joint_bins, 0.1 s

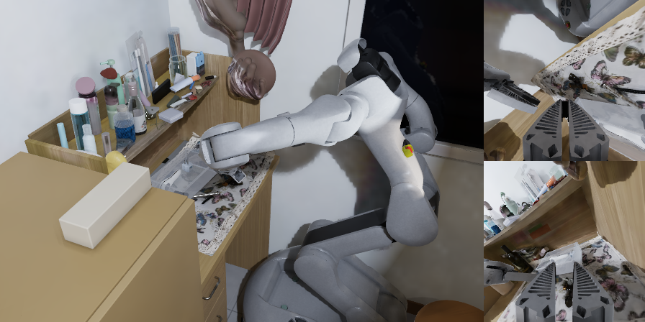R joints -105 2 5 -149 28 -28 11, 412 -145 155, 92 29 -28, 13 -87 -47, 44. L joints -53 57 137 -121 61 -9 2, 435 -40 120, 19 -75 -64, 52 63 -58, 14. Camera -124 1236 1090, 31 -77 -56, -93 -37 0

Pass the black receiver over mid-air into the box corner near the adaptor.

131 127 128 131 130 128 130 73 132 127 127 129 131 134 132 22
